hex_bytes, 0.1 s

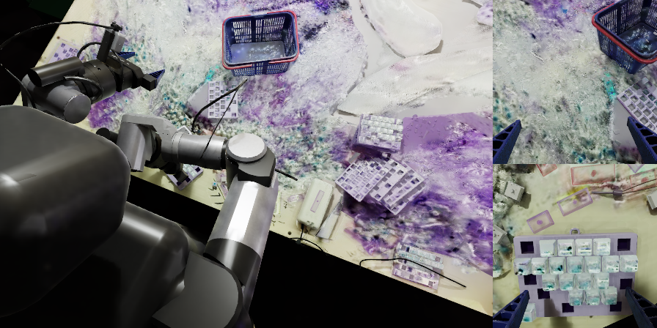R -225 872 202, 13 98 12, 67 0 -74, 92. L -279 705 453, 44 57 69, 85 -2 -52, 103. Camera 925, 0 98 22, 100 0 0

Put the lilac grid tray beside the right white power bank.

8047F98228008008001B6800800800800800800000
